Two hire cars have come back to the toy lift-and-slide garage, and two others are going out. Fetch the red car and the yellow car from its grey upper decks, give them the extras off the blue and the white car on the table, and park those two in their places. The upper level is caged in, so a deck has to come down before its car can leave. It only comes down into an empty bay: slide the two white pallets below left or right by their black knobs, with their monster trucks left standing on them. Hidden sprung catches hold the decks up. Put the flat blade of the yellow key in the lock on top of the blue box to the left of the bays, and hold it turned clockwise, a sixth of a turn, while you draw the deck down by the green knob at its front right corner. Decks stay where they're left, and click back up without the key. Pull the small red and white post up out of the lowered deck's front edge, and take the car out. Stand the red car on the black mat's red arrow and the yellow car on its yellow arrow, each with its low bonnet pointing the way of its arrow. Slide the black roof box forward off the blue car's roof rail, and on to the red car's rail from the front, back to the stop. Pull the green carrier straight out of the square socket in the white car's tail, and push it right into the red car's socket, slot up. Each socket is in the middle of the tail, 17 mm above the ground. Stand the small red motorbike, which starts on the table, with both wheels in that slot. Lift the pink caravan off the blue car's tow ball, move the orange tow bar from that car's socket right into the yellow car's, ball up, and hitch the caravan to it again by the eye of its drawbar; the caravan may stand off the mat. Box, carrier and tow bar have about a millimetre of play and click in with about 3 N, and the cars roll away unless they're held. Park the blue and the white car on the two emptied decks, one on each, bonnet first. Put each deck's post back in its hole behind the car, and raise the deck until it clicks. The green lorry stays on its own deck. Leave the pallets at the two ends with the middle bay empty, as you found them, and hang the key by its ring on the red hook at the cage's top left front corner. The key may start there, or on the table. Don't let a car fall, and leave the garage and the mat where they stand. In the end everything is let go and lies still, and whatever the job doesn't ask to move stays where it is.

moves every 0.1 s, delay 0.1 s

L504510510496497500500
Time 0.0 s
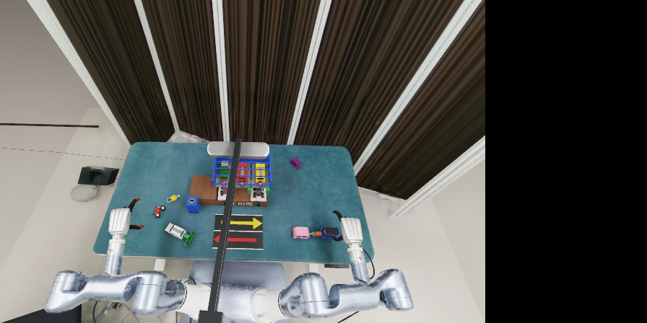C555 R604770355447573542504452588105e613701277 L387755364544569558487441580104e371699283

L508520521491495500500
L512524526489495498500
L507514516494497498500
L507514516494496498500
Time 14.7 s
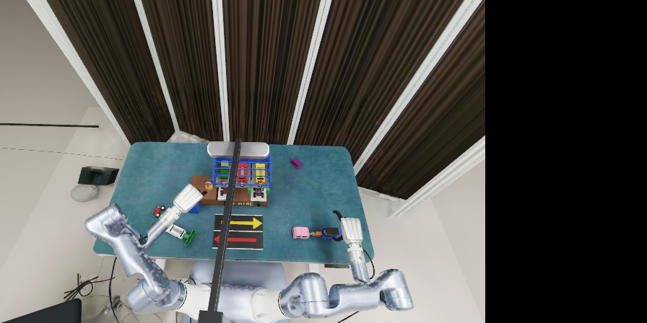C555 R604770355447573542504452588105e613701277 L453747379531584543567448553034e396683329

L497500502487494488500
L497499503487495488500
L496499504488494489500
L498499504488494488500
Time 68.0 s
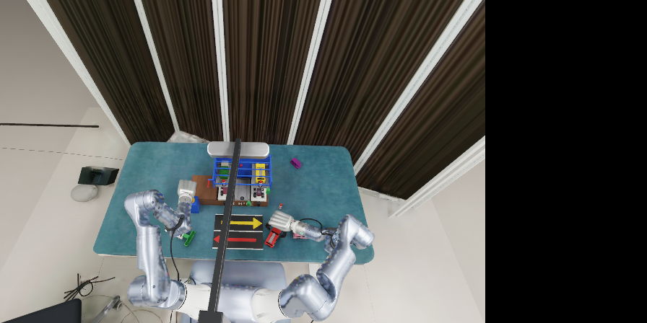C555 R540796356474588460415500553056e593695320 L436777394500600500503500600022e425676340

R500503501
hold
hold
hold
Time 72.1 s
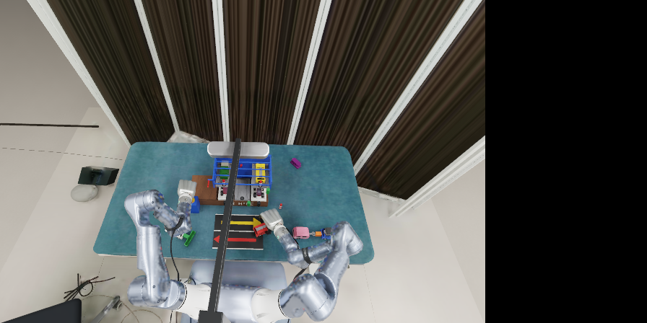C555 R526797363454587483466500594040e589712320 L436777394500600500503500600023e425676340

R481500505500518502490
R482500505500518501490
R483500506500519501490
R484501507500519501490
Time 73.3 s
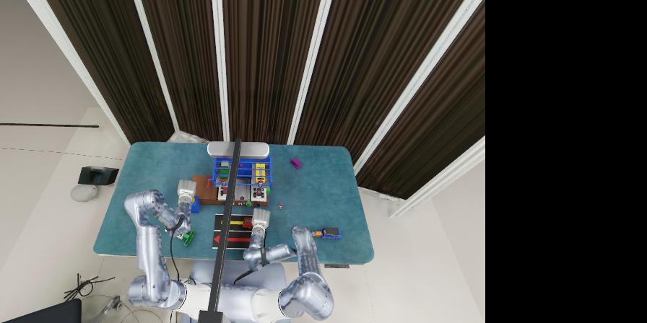C555 R514800370451587510520500598040e559733323 L436777394500600500503500600023e425676340

R498506499
R498502499
Re495498502
Re495498502
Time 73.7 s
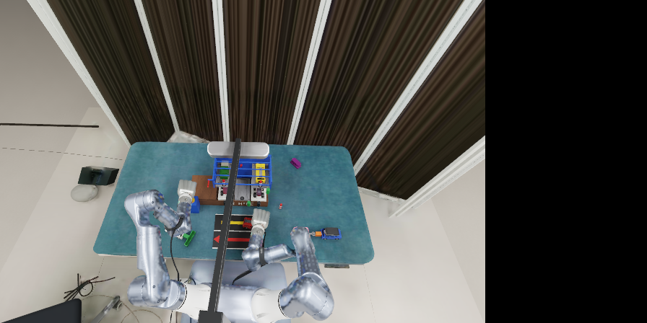C555 R513802370451586510521500598040e557734323 L436777394500600500503500600023e425676340

hold
R502501500
R502501500
hold
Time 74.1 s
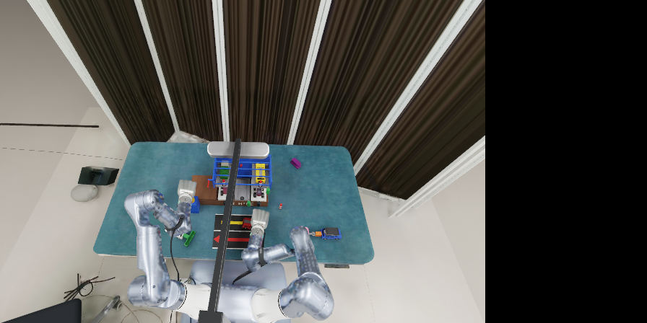C555 R513802369451586510521500598040e557733323 L436777394500600500503500600023e425676340

hold
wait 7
R500501500500501500523
R500501500500501500523
R499500499500500500511
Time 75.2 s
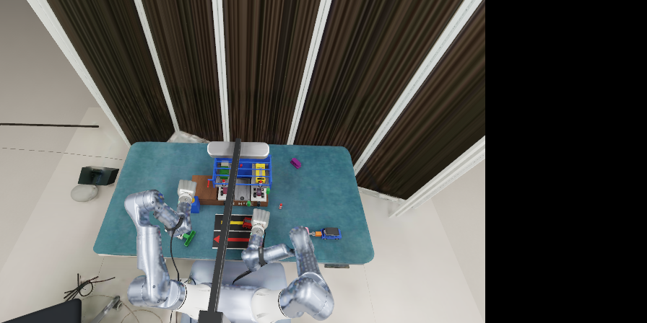C555 R514802370451587511522500598046e557733323 L436777394500600500503500600023e425676340

R498499499
R498499499
R497499500
R497499500
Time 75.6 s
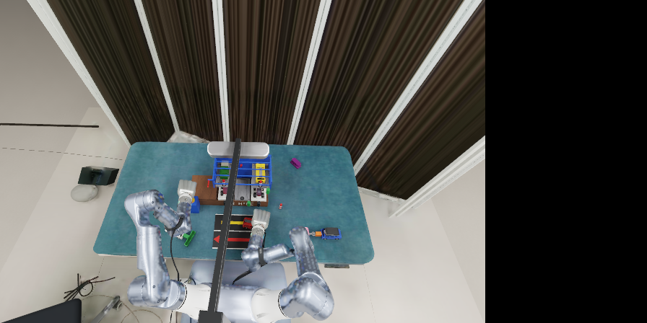C555 R514803370452587511522500598051e557733323 L436777394500600500503500600023e425676340

R502487499500500501510
R507475498500500501510
R520475498501499503506
R529483496501498504500
R530489496500498503500
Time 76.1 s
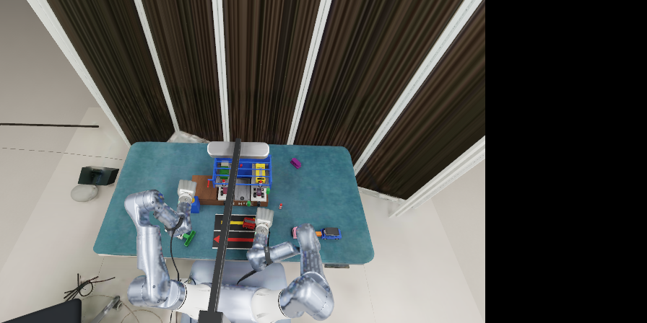C555 R520795368450586511521500598058e564729324 L436777394500600500503500600023e425676340

R528493496501497505500
R531497495501496506500
R537500494500496505500
R524499496500497503500
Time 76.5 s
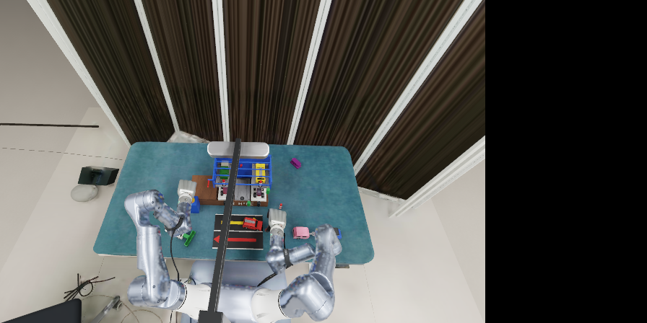C555 R532793366443582510517500598058e580723321 L436777394500600500503500600023e425676340

R525499496500497503500
R527499495501496506500
R539500494500497504500
R525500495500497503500
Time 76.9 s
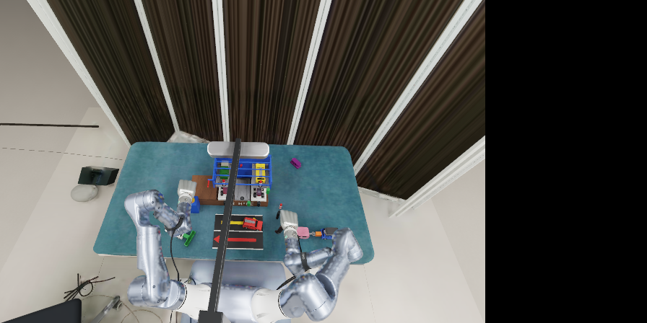C555 R544793364438578508513500599058e593715314 L436777394500600500503500600023e425676340

R524499496500497503500
R528500496501496505500
R540501495501497504500
R527501496
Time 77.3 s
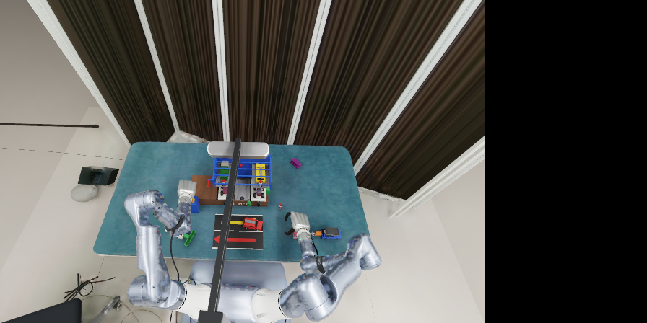C555 R555793362432573506509500600058e602707306 L436777394500600500503500600023e425676340

R526501496500497501500
R525499496501496505500
R534502495500497502500
R527502496500497501500
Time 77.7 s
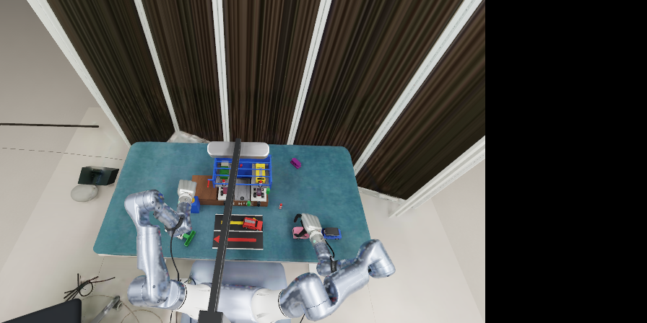C555 R566793360427569504506500600058e607702299 L436777394500600500503500600023e425676340

R515501498
R511503498500498501500
R508504498500498503500
R512506497
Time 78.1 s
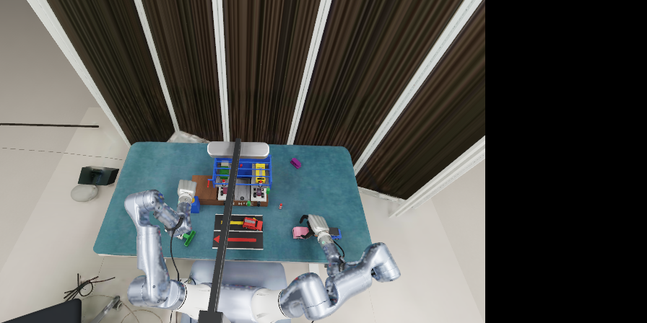C555 R573794359425566503504500600058e609700296 L436777394500600500503500600023e425676340

R508504497500499501500
R504504497
R504504498500498501500
R503504498
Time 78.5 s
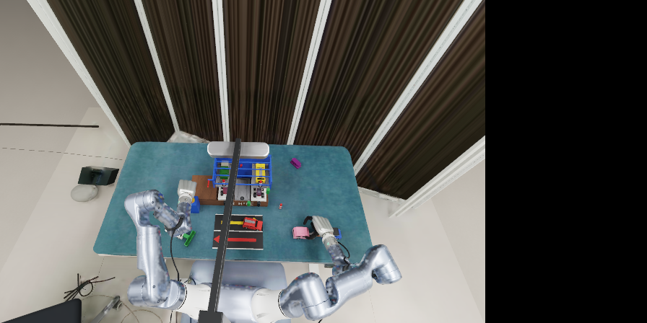C555 R577796359425566502503500600058e609700295 L436777394500600500503500600023e425676340

R504504498500498501500
R501503498
R500502499
R497501499
